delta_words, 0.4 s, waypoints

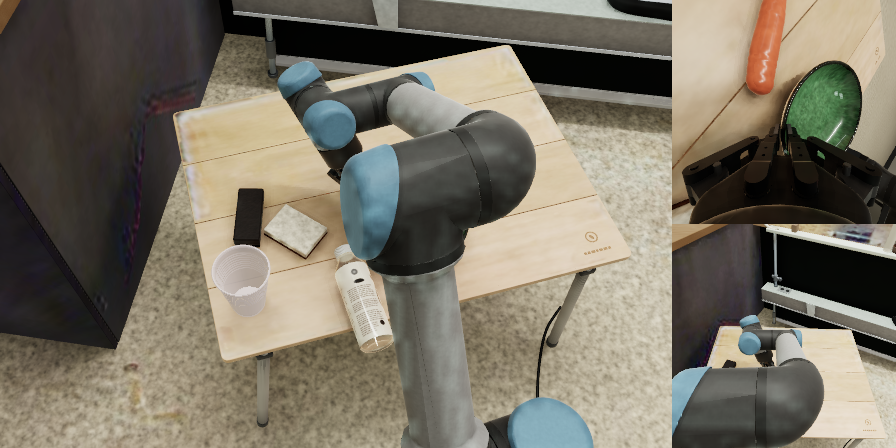R 66 1118 776, 46 84 -28, 72 -54 -44, 8. Camera 1171, 0 84 54, 100 0 0

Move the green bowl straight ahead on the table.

R left 1 down 4 near 2 tipaway 0 open 30
